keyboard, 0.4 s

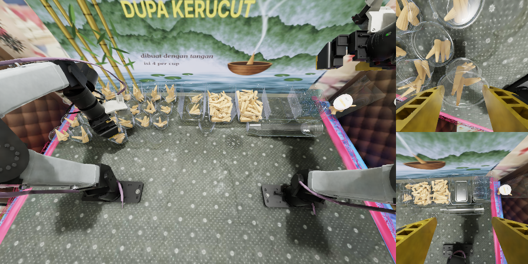R 372 240 347, 3 86 50, 100 0 -5, 94. L -340 464 305, 0 100 -1, 62 -1 -78, 63. Camera 557, -1 85 52, 100 1 0

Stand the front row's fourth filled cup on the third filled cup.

L> f1 x3
